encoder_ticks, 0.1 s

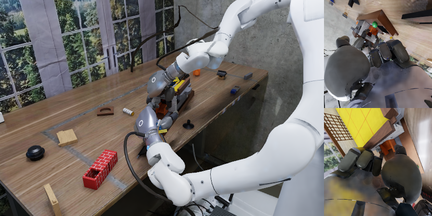R joints 19 -3 -112 -96 -42 -57 58, 481 115 62, 11 -48 -87, -97 -22 0, 43, tips -73 -134 230, -71 -188 231, -38 -144 129, -10 -143 128, 2 -156 117. L joints 73 27 -8 -71 -3 -62 -28, 386 220 108, 6 -93 -35, 100 5 3, 65, tips -73 126 224, -73 204 225, -30 148 125, -9 148 127, 6 160 114. Camera -58 863 550, 51 -71 -48, -81 -58 0
2262,2009,774,952,1575,1400,2705,43,-73,-134,230,-71,-188,231,-38,-144,129,-10,-143,128,2,-156,117,2879,2357,1955,1245,2017,1341,1732,65,-73,126,224,-73,204,225,-30,148,125,-9,148,127,6,160,114

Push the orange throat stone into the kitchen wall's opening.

2262,2006,774,951,1575,1401,2704,56,-75,-129,231,-73,-193,231,-38,-144,129,-10,-143,128,2,-156,117,2879,2357,1955,1245,2017,1341,1732,68,-73,126,224,-72,204,225,-30,148,125,-9,148,127,6,160,114
